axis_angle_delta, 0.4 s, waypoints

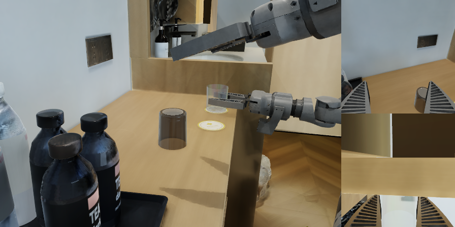R 490 -159 42, 97 25 4, -25 97 0, 76. L 337 256 254, 93 -1 -38, -2 -100 -1, 119. Camera 93 707 316, 52 -79 -33, -83 -56 0

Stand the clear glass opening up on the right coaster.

right position: -1.3 -0.4 1.3; rotation: 0.91 -0.03 -0.41 0.1; gripper: 10.2
